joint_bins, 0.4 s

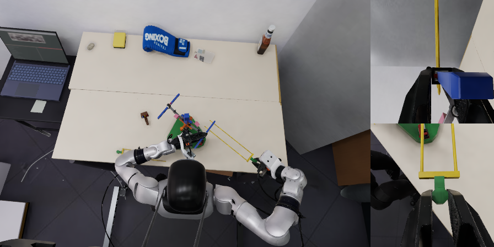R joints 121 -65 -103 -16 79 -7 72, 144 -273 228, 42 53 -73, 79 -61 1, 15. L joints -44 48 -47 -37 30 4 -13, 245 -64 219, 36 -93 0, -1 0 -100, 18. Camera -13 14 1079, 33 1 -94, 6 -100 1

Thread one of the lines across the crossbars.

145 123 88 102 144 155 96 0 128 128 128 128 128 128 128 0
